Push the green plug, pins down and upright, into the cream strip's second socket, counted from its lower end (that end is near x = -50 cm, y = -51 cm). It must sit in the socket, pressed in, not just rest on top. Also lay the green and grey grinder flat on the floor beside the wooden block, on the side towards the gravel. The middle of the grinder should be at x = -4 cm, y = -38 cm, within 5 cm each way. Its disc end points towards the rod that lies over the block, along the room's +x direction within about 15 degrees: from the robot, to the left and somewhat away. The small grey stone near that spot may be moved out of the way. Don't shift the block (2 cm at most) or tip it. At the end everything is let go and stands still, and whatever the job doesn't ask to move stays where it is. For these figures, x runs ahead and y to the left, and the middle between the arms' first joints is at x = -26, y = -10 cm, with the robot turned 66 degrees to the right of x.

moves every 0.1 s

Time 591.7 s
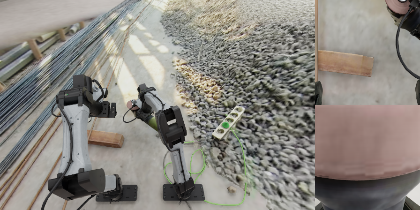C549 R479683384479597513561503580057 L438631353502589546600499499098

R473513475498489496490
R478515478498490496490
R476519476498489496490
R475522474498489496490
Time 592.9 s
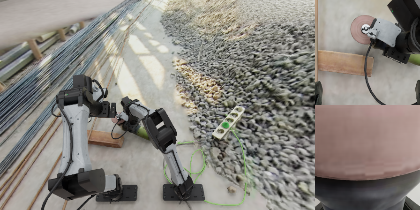C549 R457696371478597507541503591057 L438631353502589546600499499098

R511528493497500495490
R513525491496500494490
R513523491496500493490
R513524490496500493490
R515526489495500493490
R516528488494500492490
R518531486494500491490
R519532485493500491490
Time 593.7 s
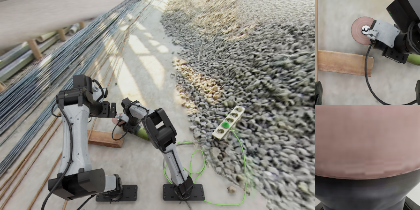C549 R458698371478597507541503591057 L438631353502589546600499499098

R519532485493500491490
R519531485493500491490
R519531485493500491490
R519531485493500491490
R518531485493500491490
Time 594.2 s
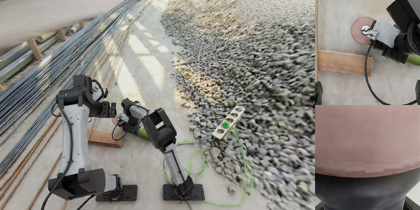C549 R458698371477597508541502591057 L438631353502589546600499499098

R518530485493500491490
R517530485493500491490
R517530485492500490490
R517529485492500490490
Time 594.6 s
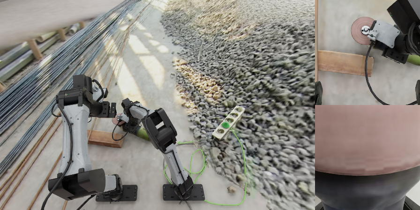C549 R457698371477597508541502591057 L438631353502589546600499499098

R515525487493500492517
R512520490494500494517
R508515493496500495531
R505509493496500496516
